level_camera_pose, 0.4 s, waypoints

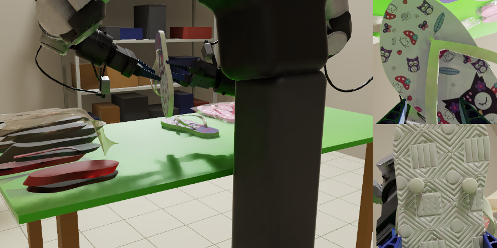R -61 113 1219, -95 -29 -12, -25 50 83, 70. L -88 132 1166, 80 49 35, -28 -22 93, 51. Camera 347, 0 23 97, 100 0 0
R485528555405471488475550583070 L478533542580549535472478593051

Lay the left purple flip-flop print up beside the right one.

R485528555405471488475550583054 L479534542580549535472479593009
